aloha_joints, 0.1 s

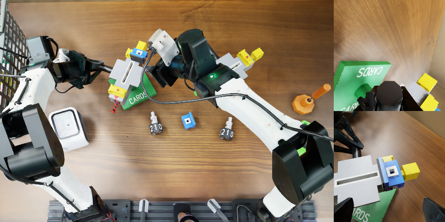R joints 33 104 76 -7 -18 -13, 413 73 191, 49 68 -55, 81 -58 1, 73. L joints 16 110 72 -28 42 -54, 440 258 97, 49 -57 -66, 66 -26 71, 20. Camera 30 32 906, 30 1 -95, 0 -100 -1
[0.287, 1.928, 1.263, -0.489, 0.740, -0.940, 0.20, 0.568, 1.822, 1.327, -0.123, -0.310, -0.225, 0.71]

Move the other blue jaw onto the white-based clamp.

[0.287, 1.928, 1.263, -0.489, 0.740, -0.940, 0.13, 0.545, 1.917, 1.468, -0.194, -0.432, -0.313, 0.72]
